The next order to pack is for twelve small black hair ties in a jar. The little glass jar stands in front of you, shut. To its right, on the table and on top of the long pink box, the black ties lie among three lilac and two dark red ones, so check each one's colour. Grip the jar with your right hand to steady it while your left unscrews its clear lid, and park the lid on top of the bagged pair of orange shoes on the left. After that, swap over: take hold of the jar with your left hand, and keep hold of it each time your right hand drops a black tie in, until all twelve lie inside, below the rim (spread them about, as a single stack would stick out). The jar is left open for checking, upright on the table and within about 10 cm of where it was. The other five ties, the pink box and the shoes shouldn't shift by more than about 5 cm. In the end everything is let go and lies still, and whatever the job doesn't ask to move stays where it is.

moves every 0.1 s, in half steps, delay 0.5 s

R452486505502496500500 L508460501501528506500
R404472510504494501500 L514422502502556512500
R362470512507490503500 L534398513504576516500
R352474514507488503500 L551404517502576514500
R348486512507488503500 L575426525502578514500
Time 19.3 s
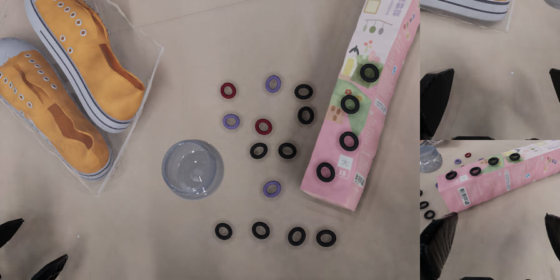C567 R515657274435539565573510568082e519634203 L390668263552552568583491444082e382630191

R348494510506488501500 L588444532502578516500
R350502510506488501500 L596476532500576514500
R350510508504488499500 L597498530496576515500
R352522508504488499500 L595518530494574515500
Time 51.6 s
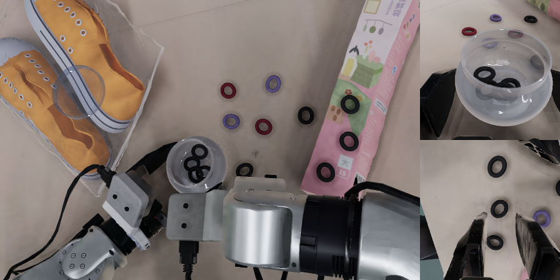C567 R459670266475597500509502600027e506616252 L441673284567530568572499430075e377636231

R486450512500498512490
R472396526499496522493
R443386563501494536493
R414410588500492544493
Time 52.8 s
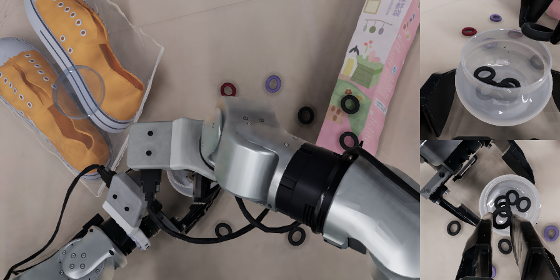C567 R443663284447584499505504600017e501614255 L441673284567530568572499430075e377636231

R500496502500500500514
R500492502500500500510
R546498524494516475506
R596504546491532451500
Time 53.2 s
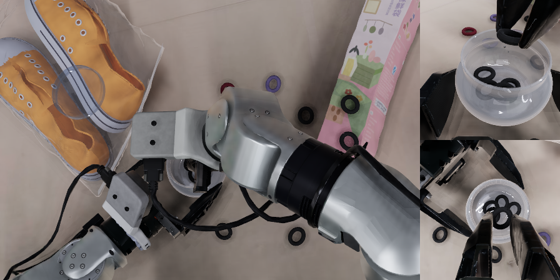C567 R442664286444583500505503600017e500615256 L441673284567530568572499430075e377636231

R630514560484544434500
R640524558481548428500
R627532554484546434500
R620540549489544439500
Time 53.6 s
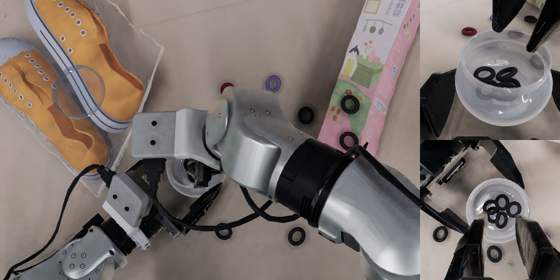C567 R443664287446584500506503600027e499614256 L441673284567530568572499430075e377636231

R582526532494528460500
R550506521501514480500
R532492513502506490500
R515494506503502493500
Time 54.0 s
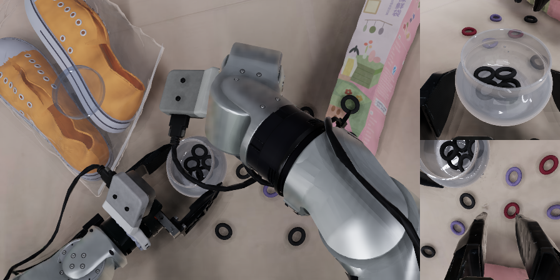C567 R461666296479598500528506596027e493608259 L441673284567530568572499430075e377636231

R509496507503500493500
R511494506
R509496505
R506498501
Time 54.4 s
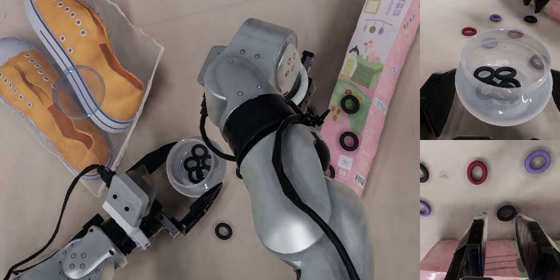C567 R472671300498600497543504590027e483610260 L441673284567530568572499430075e377636231

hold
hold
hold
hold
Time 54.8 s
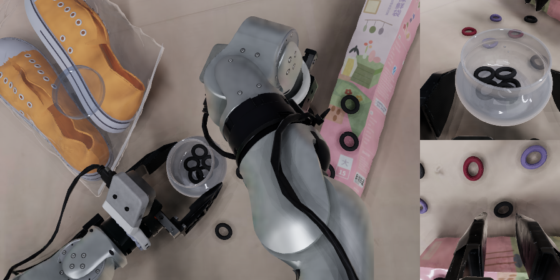C567 R473671300499600498543503590027e483610260 L441673284567530568572499430075e377636231

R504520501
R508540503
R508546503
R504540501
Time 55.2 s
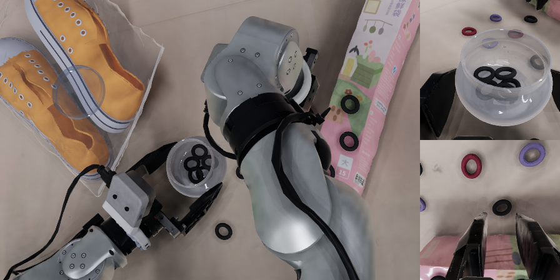C567 R473671300500600498543502590027e483610260 L441673284567530568572499430075e377636231

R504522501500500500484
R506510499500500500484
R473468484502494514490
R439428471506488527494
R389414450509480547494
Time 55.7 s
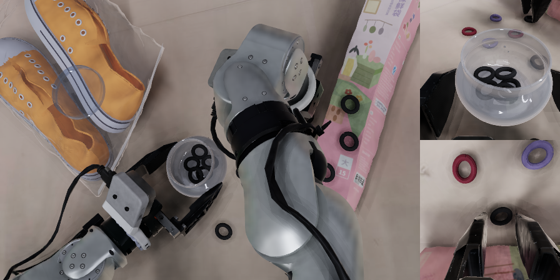C567 R474676301500600498543502590027e481613259 L441673284567530568572499430075e377636231

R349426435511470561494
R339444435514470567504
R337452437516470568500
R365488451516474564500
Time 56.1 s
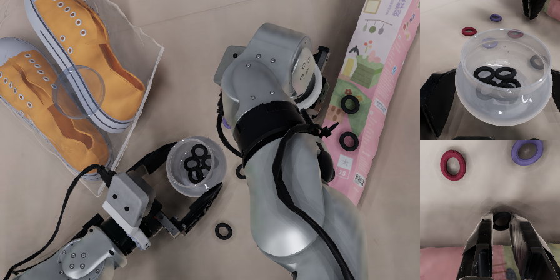C567 R475674302498600502543499590017e483613259 L441673284567530568572499430075e377636231

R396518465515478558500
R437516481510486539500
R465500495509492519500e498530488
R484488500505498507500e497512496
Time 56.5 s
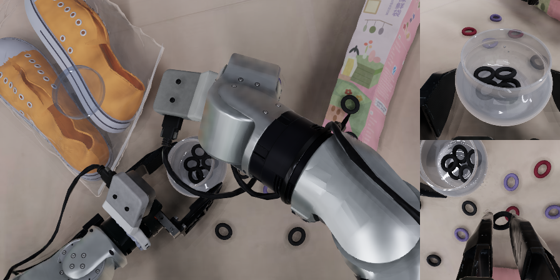C567 R454663293467594507530503595016e496610258 L441673284567530568572499430075e377636231

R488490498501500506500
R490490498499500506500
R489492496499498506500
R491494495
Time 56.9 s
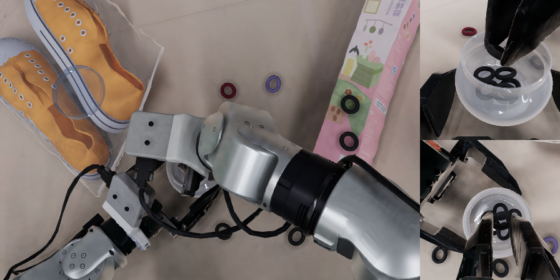C567 R439666287443581508518503598016e499620255 L441673284567530568572499430075e377636231

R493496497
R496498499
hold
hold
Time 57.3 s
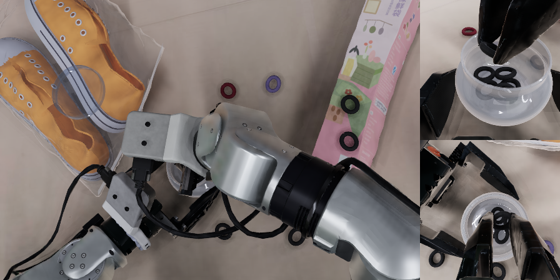C567 R438666287442581509518502598016e498621254 L441673284567530568572499430075e377636231

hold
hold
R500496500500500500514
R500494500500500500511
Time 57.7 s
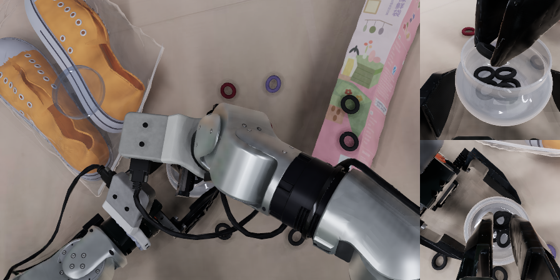C567 R437665287440580509517503598016e498621254 L441673284567530568572499430075e377636231

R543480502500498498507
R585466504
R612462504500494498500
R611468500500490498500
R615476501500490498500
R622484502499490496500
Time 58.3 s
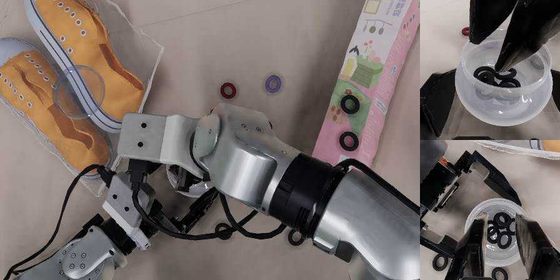C567 R438664287440579508517503599027e500620254 L441673284567530568572499430075e377636231

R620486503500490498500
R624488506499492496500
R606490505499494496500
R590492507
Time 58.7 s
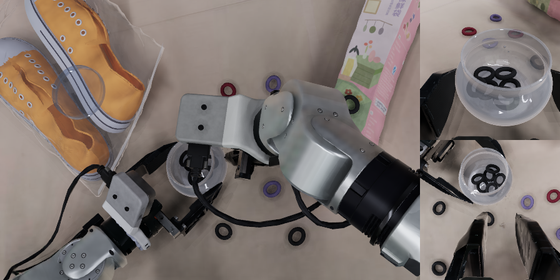C567 R458659288442581507515502599027e512614249 L441673284567530568572499430075e377636231

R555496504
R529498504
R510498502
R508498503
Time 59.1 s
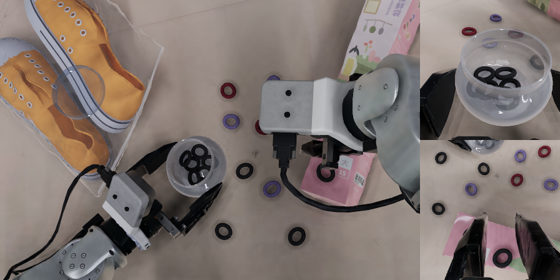C567 R479656289443582503510503599027e519611242 L441673284567530568572499430075e377636231

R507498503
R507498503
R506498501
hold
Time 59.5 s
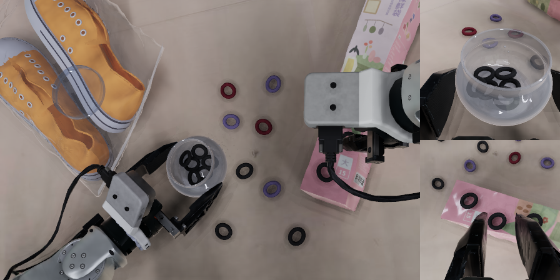C567 R487656289443582502508503600027e520610241 L441673284567530568572499430075e377636231

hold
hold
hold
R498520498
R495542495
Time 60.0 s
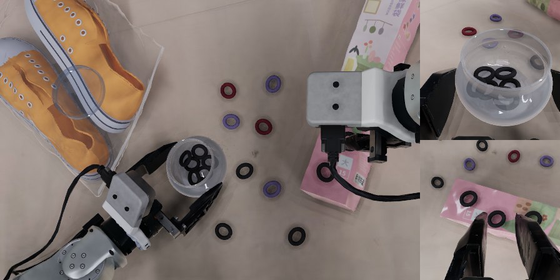C567 R487656289443582503509503600027e520610241 L441673284567530568572499430075e377636231

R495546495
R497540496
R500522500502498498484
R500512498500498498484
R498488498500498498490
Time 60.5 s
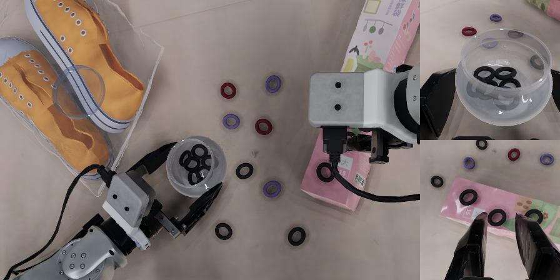C567 R487657289443582503509503600027e520611241 L441673284567530568572499430075e377636231

R493470497500498500494
R444466492500498500494
R393470487498498502494
R356488483498498502504
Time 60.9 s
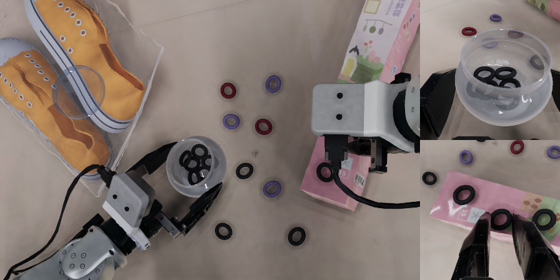C567 R487663289443582504510503599019e520613241 L441673284567530568572499430075e377636231

R351504478
R355518477
R357524479
R380534483
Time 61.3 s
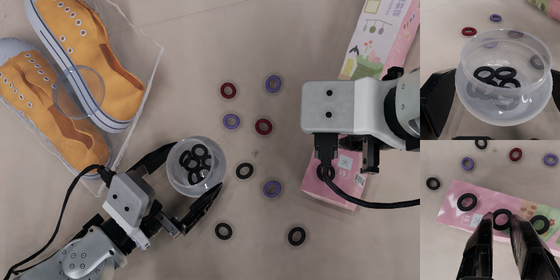C567 R483658289444583504509502600017e520612241 L441673284567530568572499430075e377636231

R401542486e427546525
R449530495e457532510
R480514503
R503500510
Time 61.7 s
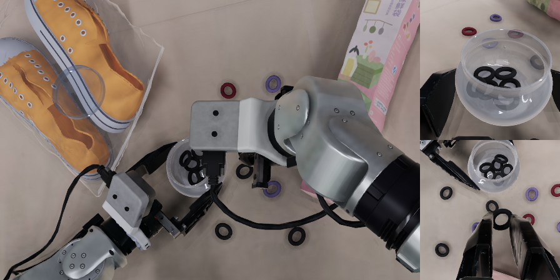C567 R456659286442582503508502600016e512614249 L441673284567530568572499430075e377636231

hold
hold
hold
hold
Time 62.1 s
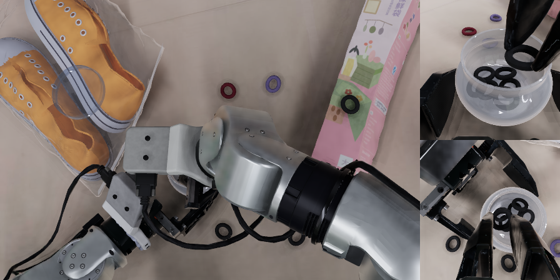C567 R440664283443582501508504600016e500620254 L441673284567530568572499430075e377636231

hold
hold
hold
hold
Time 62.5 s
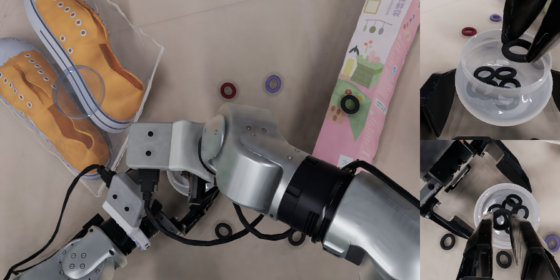C567 R441664284443582503509503600016e500620254 L441673284567530568572499430075e377636231

R500496500500500502514
R500494500500500502511
R553486516500500500507
R608482533
R638476544
R640476544
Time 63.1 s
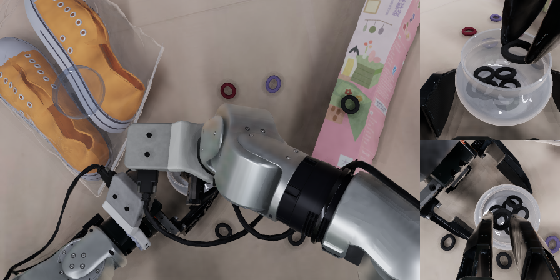C567 R440664284443582503509503600018e501620254 L441673284567530568572499430075e377636231

R642478544
R646478545
R629480542
R615480538
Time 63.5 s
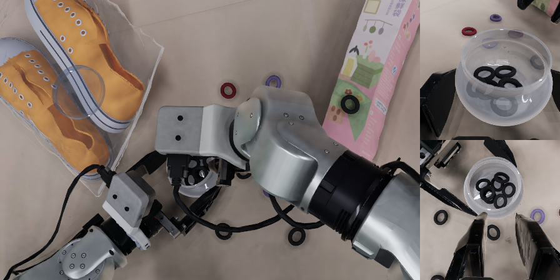C567 R453662288444583504511502599027e507617251 L441673284567530568572499430075e377636231

R570488520
R535496507
R514498500
R508498501
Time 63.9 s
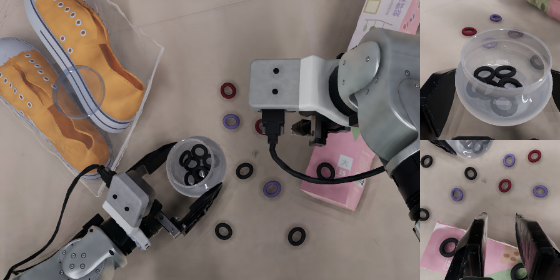C567 R476658295443582502509503600027e513613248 L441673284567530568572499430075e377636231

R506500501
R504500501
R504500499
hold
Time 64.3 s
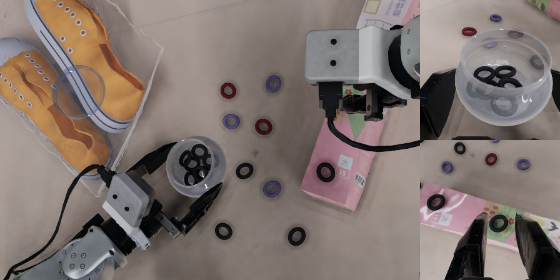C567 R487656299443582503508502600027e511612250 L441673284567530568572499430075e377636231

hold
hold
hold
hold
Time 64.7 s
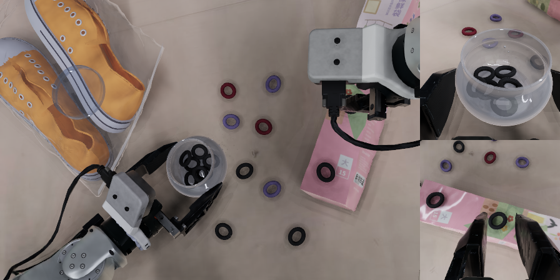C567 R488656299443582503509502600027e511612250 L441673284567530568572499430075e377636231

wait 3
R498518500
R500538500
R500544500
R504540499
R504524499499500496484
R506514497499500496484
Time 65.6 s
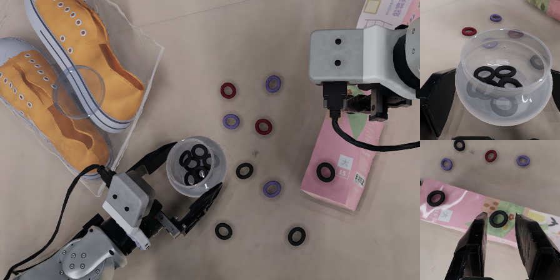C567 R488656299443582503509502600027e511612250 L441673284567530568572499430075e377636231

R501490496499500496490
R497472494500500498494
R447470486498500498494
R390472478498498502494
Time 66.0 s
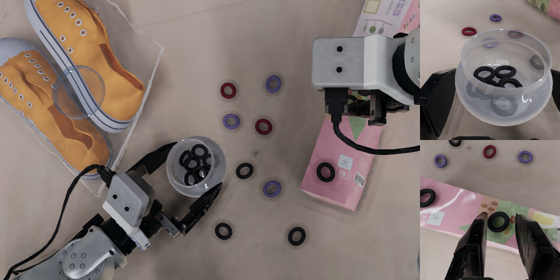C567 R487662299442581503509502600024e509615251 L441673284567530568572499430075e377636231

R348488468498496502504
R343502465
R347514466
R351520465
